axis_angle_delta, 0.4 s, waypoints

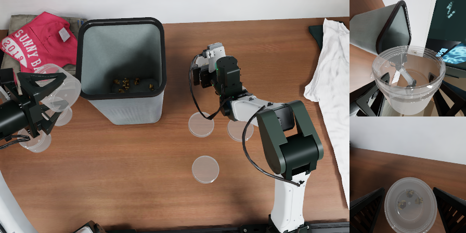R 545 -92 69, 86 24 -45, 27 -96 0, 94. L 299 257 378, 63 -69 -35, 32 -19 93, 79. Camera 26 37 922, 36 -1 -93, -4 -100 0

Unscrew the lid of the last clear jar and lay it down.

right position: 0.4 -0.2 -0.5; rotation: 0.48 -0.64 -0.60 1.7; gripper: 5.3
left position: -4.2 6.5 -9.9; rotation: 0.71 -0.70 0.03 41.9; gripper: 3.8
